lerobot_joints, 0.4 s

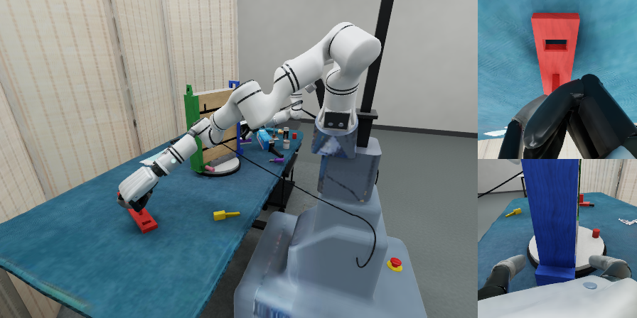R joints 56 -92 -26 -77 -47 75 55, 433 -171 99, 14 96 -25, 99 -16 -5, 79, tips -5 77 140, -13 144 153, -15 87 76, -34 79 72, -51 80 66. L joints -52 -101 -45 -42 -13 62 60, 535 424 52, 45 -25 -85, 48 88 -1, 23, tips 1 93 121, 21 118 149, 21 87 84, 37 78 73, 54 80 67. Camera 1 906 486, 34 -85 -40, -93 -37 -1
{"right_j1.pos": 56.2, "right_j2.pos": -91.9, "right_j3.pos": -25.5, "right_j4.pos": -77.0, "right_j5.pos": -47.0, "right_j6.pos": 74.5, "right_j7.pos": 55.5, "right_grip.pos": 76, "right_thumb_x.pos": -4.7, "right_thumb_y.pos": 77.0, "right_thumb_z.pos": 139.7, "right_index_x.pos": -12.9, "right_index_y.pos": 143.9, "right_index_z.pos": 152.8, "right_middle_x.pos": -15.4, "right_middle_y.pos": 86.8, "right_middle_z.pos": 76.4, "right_ring_x.pos": -34.2, "right_ring_y.pos": 78.7, "right_ring_z.pos": 72.5, "right_little_x.pos": -51.4, "right_little_y.pos": 80.2, "right_little_z.pos": 66.2, "left_j1.pos": -52.3, "left_j2.pos": -101.1, "left_j3.pos": -44.9, "left_j4.pos": -42.3, "left_j5.pos": -12.7, "left_j6.pos": 61.6, "left_j7.pos": 59.7, "left_grip.pos": 22, "left_thumb_x.pos": 1.4, "left_thumb_y.pos": 93.4, "left_thumb_z.pos": 120.8, "left_index_x.pos": 20.9, "left_index_y.pos": 117.9, "left_index_z.pos": 148.6, "left_middle_x.pos": 21.2, "left_middle_y.pos": 86.7, "left_middle_z.pos": 83.7, "left_ring_x.pos": 37.0, "left_ring_y.pos": 77.6, "left_ring_z.pos": 72.6, "left_little_x.pos": 54.4, "left_little_y.pos": 80.3, "left_little_z.pos": 67.3}

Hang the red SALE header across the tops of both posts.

{"right_j1.pos": 56.2, "right_j2.pos": -91.9, "right_j3.pos": -25.5, "right_j4.pos": -77.0, "right_j5.pos": -47.0, "right_j6.pos": 74.5, "right_j7.pos": 55.5, "right_grip.pos": 82, "right_thumb_x.pos": -4.7, "right_thumb_y.pos": 77.1, "right_thumb_z.pos": 139.7, "right_index_x.pos": -13.0, "right_index_y.pos": 143.7, "right_index_z.pos": 152.8, "right_middle_x.pos": -15.4, "right_middle_y.pos": 86.8, "right_middle_z.pos": 76.4, "right_ring_x.pos": -34.2, "right_ring_y.pos": 78.7, "right_ring_z.pos": 72.5, "right_little_x.pos": -51.4, "right_little_y.pos": 80.2, "right_little_z.pos": 66.2, "left_j1.pos": -53.5, "left_j2.pos": -102.1, "left_j3.pos": -44.9, "left_j4.pos": -39.9, "left_j5.pos": -12.9, "left_j6.pos": 60.8, "left_j7.pos": 60.1, "left_grip.pos": 0, "left_thumb_x.pos": 0.2, "left_thumb_y.pos": 95.8, "left_thumb_z.pos": 115.4, "left_index_x.pos": 21.0, "left_index_y.pos": 110.5, "left_index_z.pos": 145.9, "left_middle_x.pos": 21.2, "left_middle_y.pos": 86.7, "left_middle_z.pos": 83.7, "left_ring_x.pos": 37.0, "left_ring_y.pos": 77.7, "left_ring_z.pos": 72.5, "left_little_x.pos": 54.3, "left_little_y.pos": 80.3, "left_little_z.pos": 67.3}
